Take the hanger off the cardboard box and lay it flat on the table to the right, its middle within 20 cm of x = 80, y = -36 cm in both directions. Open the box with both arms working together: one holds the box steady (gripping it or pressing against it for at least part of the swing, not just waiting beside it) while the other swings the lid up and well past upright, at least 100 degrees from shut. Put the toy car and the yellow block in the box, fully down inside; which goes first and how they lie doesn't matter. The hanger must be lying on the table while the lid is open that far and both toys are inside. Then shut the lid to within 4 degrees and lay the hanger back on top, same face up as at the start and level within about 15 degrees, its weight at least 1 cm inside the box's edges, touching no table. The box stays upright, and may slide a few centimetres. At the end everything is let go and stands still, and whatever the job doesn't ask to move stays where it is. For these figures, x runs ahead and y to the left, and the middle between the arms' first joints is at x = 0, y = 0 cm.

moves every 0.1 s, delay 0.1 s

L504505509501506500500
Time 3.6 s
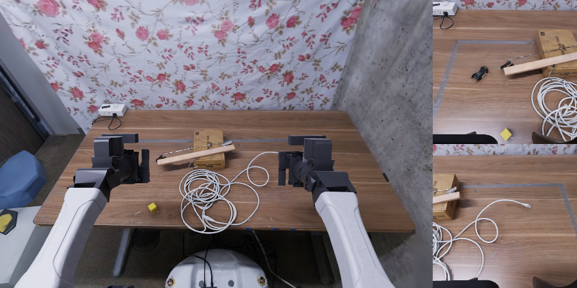C546 R557656360501566575600500499073 L430656364500565576600500500073

L508509517503512499500
L512515527504519499500
L514524532503523499500
L516532534502526499493
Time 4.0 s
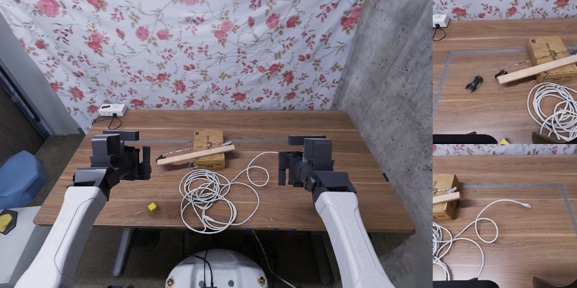C546 R557656360501566575600500499073 L432654370511560580599499487073

L518535532501527499493
L518533531502528499495
L519532531503528499500
L519529531504528499495
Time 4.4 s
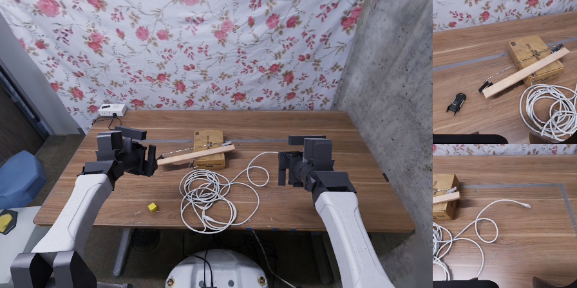C546 R557656360501566575600500499073 L436661379528558576594498466065

L519525531506528499500
L518520533507528498500
L517516534508527498500
L517516534508527498496
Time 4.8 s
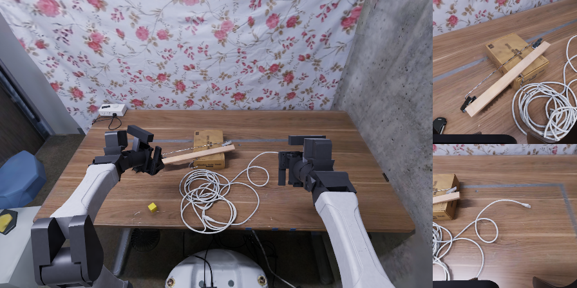C546 R557656360501566575600500499073 L442669390551554567581498441060

L517519532508527498500
L517521530507528498494
L516524528506527498500
L515526526504527498500
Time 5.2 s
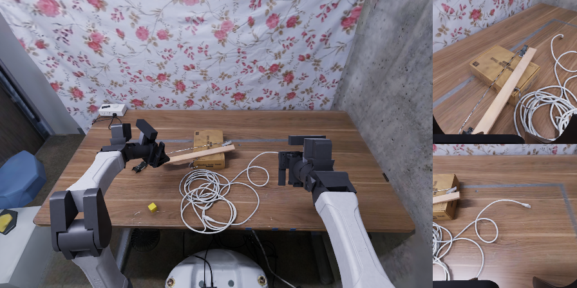C546 R557656360501566575600500499073 L446672403567546558563505422054

L515529519501526498500
L512528507498520498500
L511530500496518498495
L510529498494516498495
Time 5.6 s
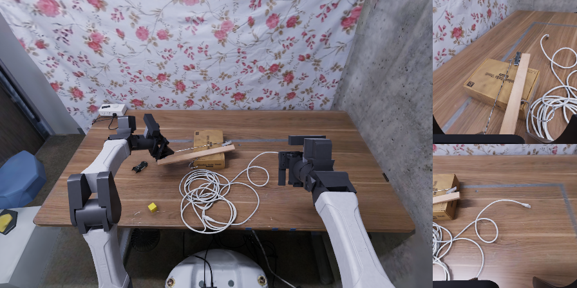C546 R557656360501566575600500499073 L449674411577542547547512412052

L509528503495515498500
L508529499493513498500
L508531494492511498500
L507529492491510498500
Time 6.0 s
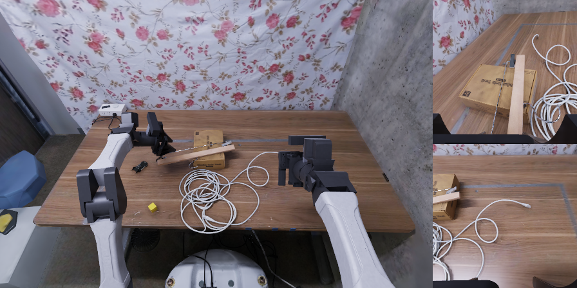C546 R557656360501566575600500499073 L451676416583540538535516408047

L507528492491509499500
L506528494491508499500
L506528493491508498500
L506529493491508498500
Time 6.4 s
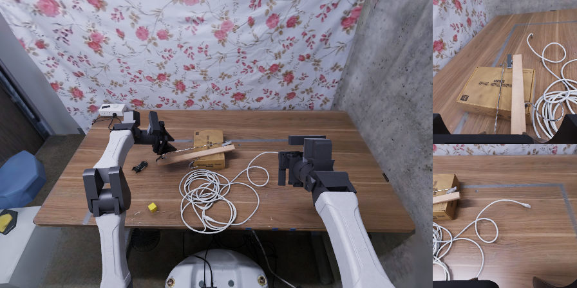C546 R557656360501566575600500499073 L452677419586540532527518405047

L505529490490506498500
L504527487489504498500
L504525485489502498500
L503523488490502499500
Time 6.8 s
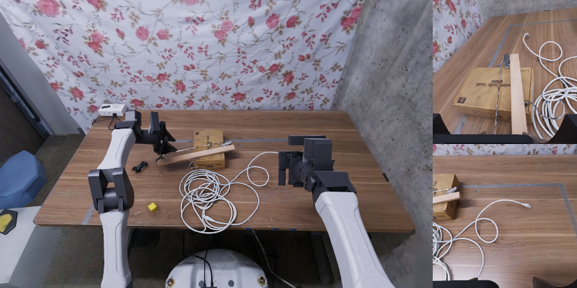C546 R557656360501566575600500499073 L452679419587540529524518404047

L503523490491501499500
L503522490491501499500
L503521492492501499500
L502520492492501499500
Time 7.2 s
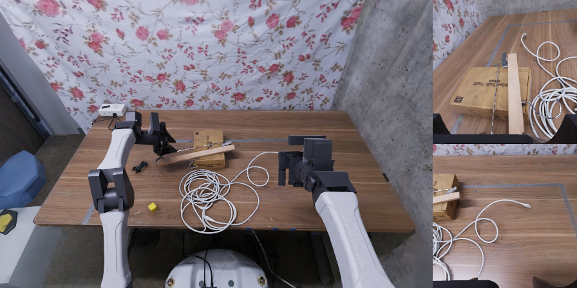C546 R557656360501566575600500499073 L453680418587540527523515404047

L502516494494501499500
L501507496497500500500
L501498499
L501494501
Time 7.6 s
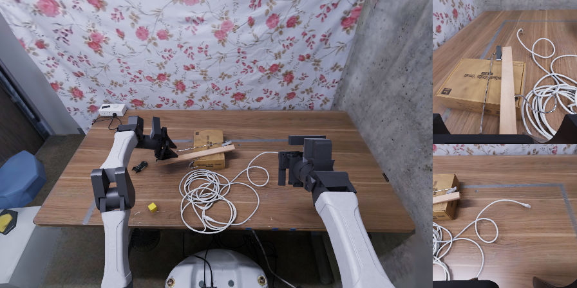C546 R557656360501566575600500499073 L453686416588541524523507403047

L501491503503500500500
L501490503503500500500
L501490503503500500500
L500491503503500500500
L500491503503500500500
L500491503503500500500
L500491503503500500500
L509497504500500500500
L518504504497500500500
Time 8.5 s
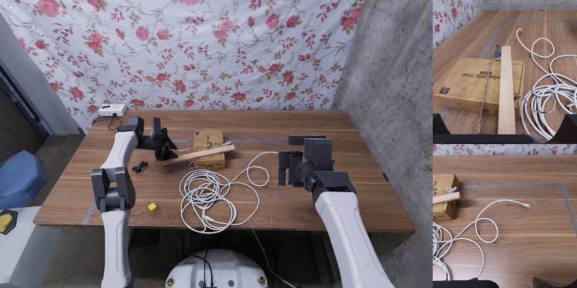C546 R557656360501566575600500499073 L453686416588541524523507403047

L525513505494500500500
L525521505493499500500
L516526506493498500500
L507534506493497501500
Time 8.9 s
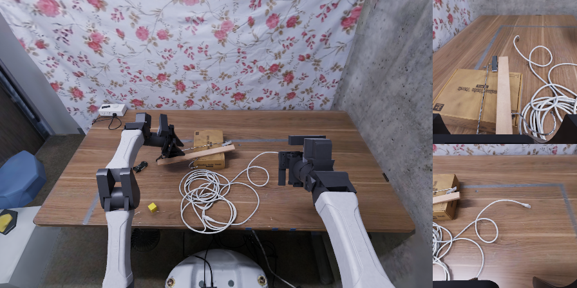C546 R557656360501566575600500499073 L462683417589540521520507402047

L501540505492497502500
L500544504492497502500
L498544503492497502500
L499544502492498502500
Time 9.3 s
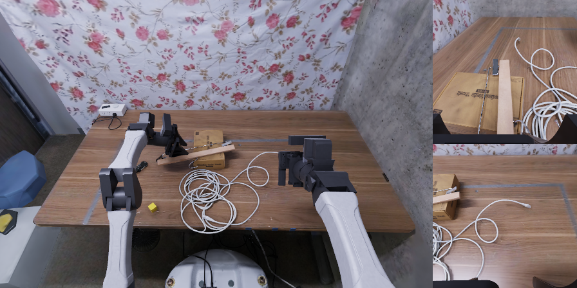C546 R557656360501566575600500499073 L464684418590539522521506402047

L500543502493498503500
L501543502493498503500
L501543501493498503500
L501543501493498503500
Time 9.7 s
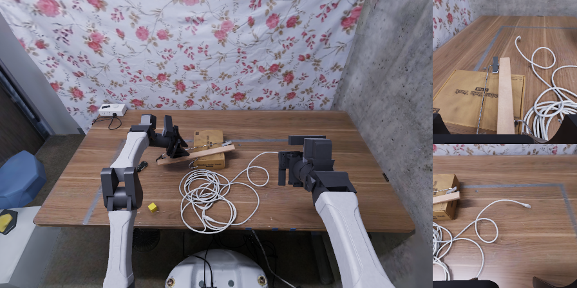C546 R557656360501566575600500499073 L466686418590539521521506402047

L498541500493498503500
L497539500493498503500
L496538500493497503500
L496538499493497503500
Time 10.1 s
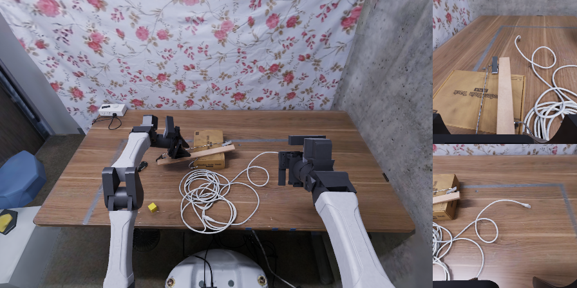C546 R557656360501566575600500499073 L466687419590539521521506402047

L495538499493497503500
L496532499494498503500
L496525501495498502500
L497520500496499502500
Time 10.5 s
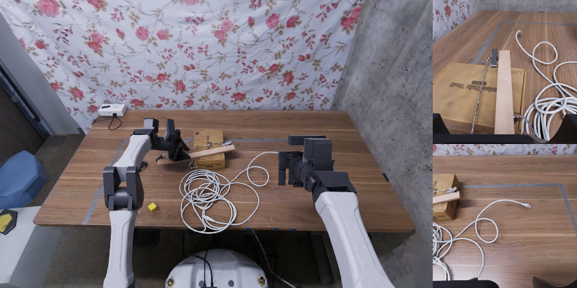C546 R557656360501566575600500499073 L466693418589540521522503402047

L498512500
L499504500
L499497500
L500495500
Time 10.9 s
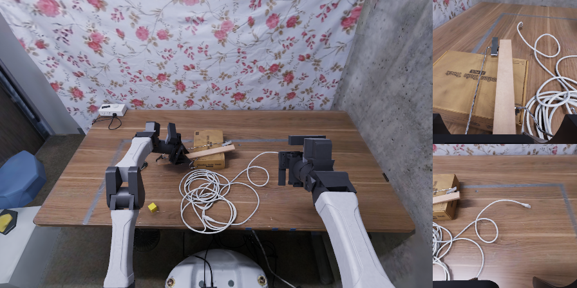C546 R557656360501566575600500499073 L465698418588543520523500403047

L500496500
L500496500
L500496500
L500496500
L500496499
L500498498
L500499498
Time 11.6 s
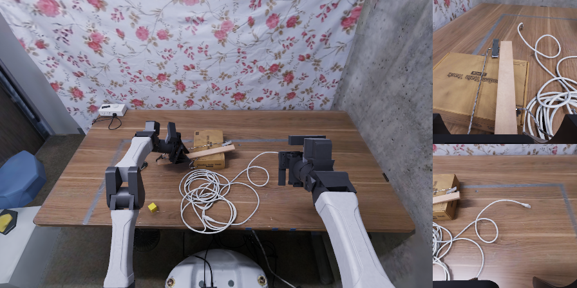C546 R557656360501566575600500499073 L465697419588542521523500403047

L500499498
hold
hold
hold
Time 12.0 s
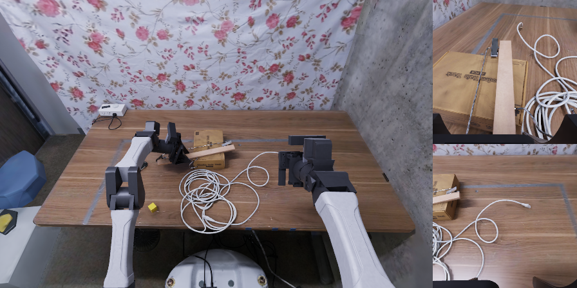C546 R557656360501566575600500499073 L465697418588543520523499403047

hold
R493501504501493501500 L500498500501500499460
R487501507501487501500 L500498500501500499460
R479502511502480502500 L500484500504500499466
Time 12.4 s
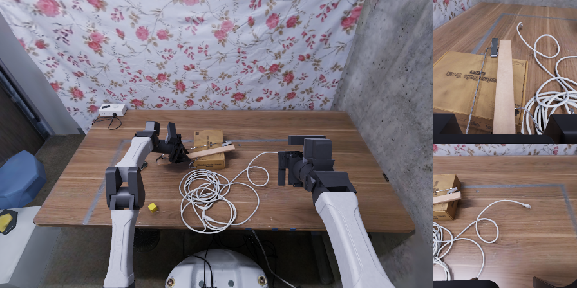C546 R556655361498565576600500502073 L465697418588543520523499403026

R474504514502475502500 L500469500507500499475
R472506516502473502494 L502455497509501500475
R472508517502472502494 L504441495512501500475
R479507513502478501500 L503443497512501500490
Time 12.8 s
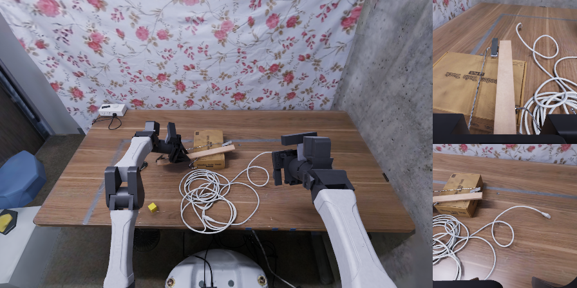C546 R550655363482563575598502522067 L465696418588543520523500403026

R480505512502480501500 L509449484510503500490
R481504512502480501500 L515461472507506500490
R481504512502481501500 L519473466504507500490
R481506512501480502500 L523480464504508500490
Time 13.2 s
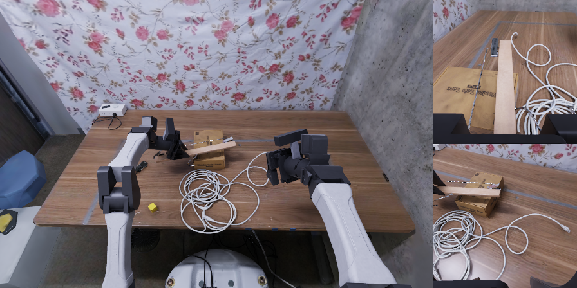C546 R544656367466561572591502542066 L467686411588543519520504402026

R480507511501480502500 L524483461503509500490
R480507511501480502500 L522483461503508500490
R480507510501480502494 L521481462504508500490
R480507509501480502494 L521481460504508500490
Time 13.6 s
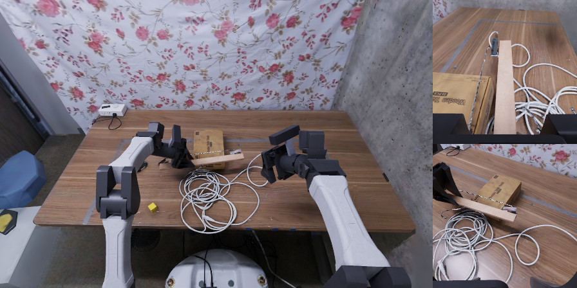C546 R539656369455559567584503555065 L473688400589544511513499401026

R480507509501480501500 L520481462504508500490
R478509508500478502500 L521483461503509500490
R477511507499476502500 L521486460503508501490
R479513503498480502500 L516487467502507500490
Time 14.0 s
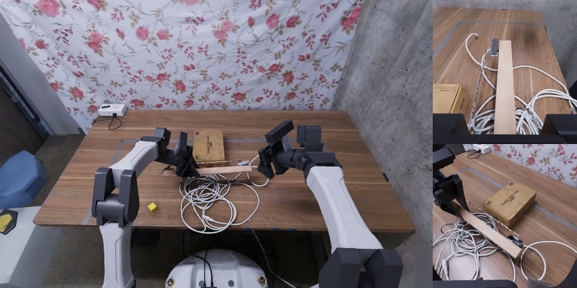C546 R535655374443555561573500568059 L479687387589545503504497400026

R476514501497478502500 L509487480503504500490
R474514500497476502500 L504485494505502499490
R471514503497472502495 L500486497505500499490
R470516502497471502495 L500486498505500499490
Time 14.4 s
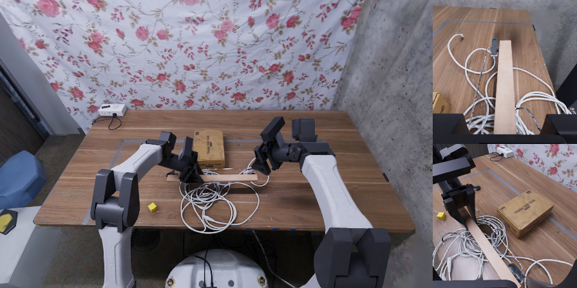C546 R529655378431553550558498582059 L483687381589546498500496400026

R470517500497471502494 L500485499505500499490
R470517498496471503500 L500484500505500499490
R472516496496473503500 L500485501505500499490
R475516495496474503500 L500490501504500499490
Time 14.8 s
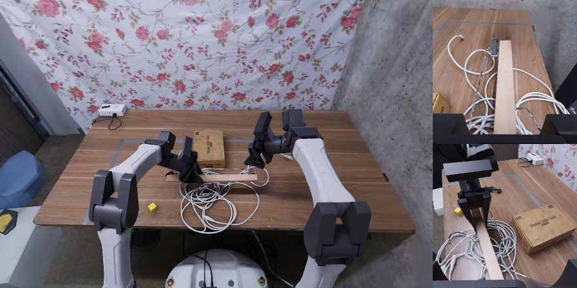C546 R520656383419551530531494595053 L483684380589546499500498400026

R473527489494479502500 L501497501
R470536487493483502500 L501503501
R467544485492486501500 L501504502
R467548488492487501500 L500502502
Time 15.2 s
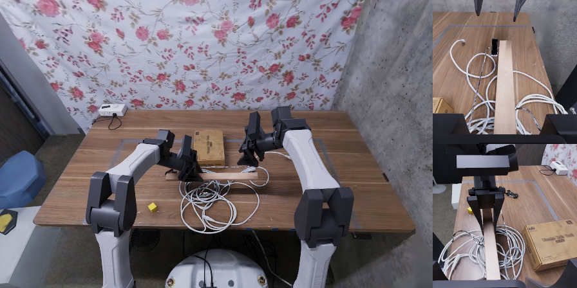C546 R512659383415550516513492599053 L483683380589546499500500400026

R470552492492489501500 L500502502
R475550497493492500500 L501502501
R481542498495494500500 L501502501
R485537499496496501500 L500502500
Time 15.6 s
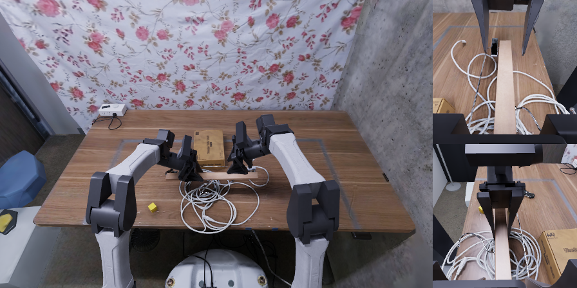C546 R504668381414551506505496600053 L483683380589546500500501400026

R488534499496497501500 L500502500
R489534499496498500500 L500502500
R491531498495498500500 L500502500
R491531497494498500500 L500502500
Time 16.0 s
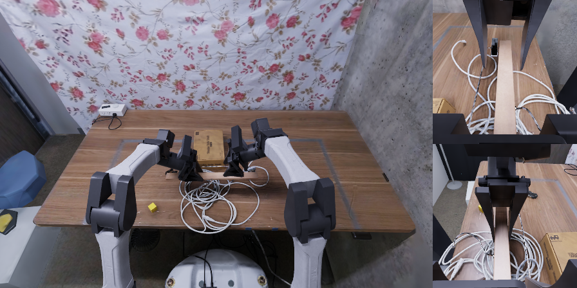C546 R501672382414550505502494600053 L483683380589546500500501400026

R493531496493499500500 L500502500
R493532495493499500500 L500502500
R493533494492500500500 L500502500
R493533494492500500500 L500502500
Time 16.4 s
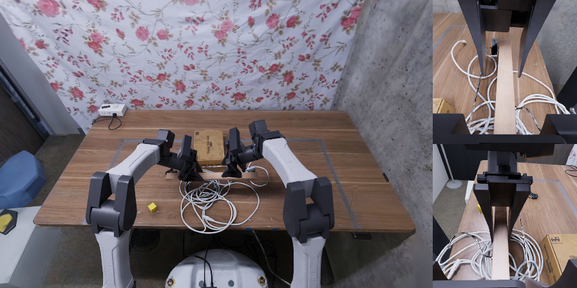C546 R500675382413550505502492600053 L483683380589546500500501400026

R494530494492500500500 L501502500
R495526495492500499500
R496524495492500499500
R497524494492500499500
